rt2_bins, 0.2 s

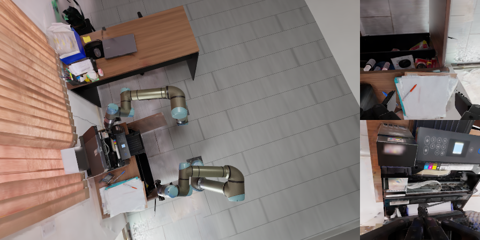R 665 -174 307, 53 31 -79, -22 95 23, 0. L 375 372 290, 46 3 -89, -1 100 3, 88. Camera 129 156 1727, -5 -19 -98, -97 25 0

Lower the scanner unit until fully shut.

0 128 145 171 122 130 124 255 128 128 128 128 128 128 0
